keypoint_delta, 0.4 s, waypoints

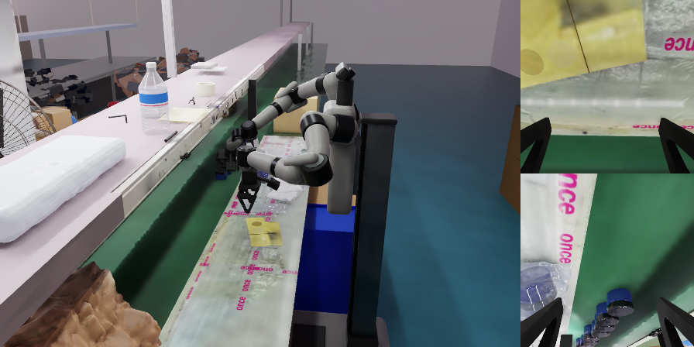R -142 715 2018, -10 92 38, -99 -6 -12, 76. L -40 697 1569, -2 100 0, -13 0 -99, 89. Camera 834, 0 34 94, 100 0 0

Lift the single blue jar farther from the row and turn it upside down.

R462557617464449588466460539
